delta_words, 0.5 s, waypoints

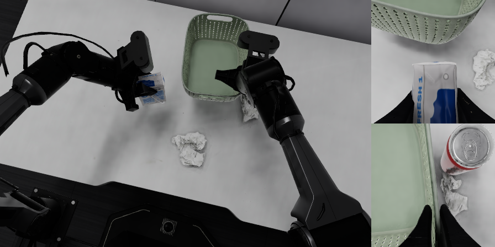R 140 663 282, 6 92 38, 98 2 -21, 3. L -83 662 270, 59 80 11, 20 -1 -98, 31. Camera 847, 0 97 26, 100 0 0

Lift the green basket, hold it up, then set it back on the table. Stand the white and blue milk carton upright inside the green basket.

R left 14 down 80 away 5 ccw 15 close 3 L right 5 up 33 away 2 tipaway 0 close 31
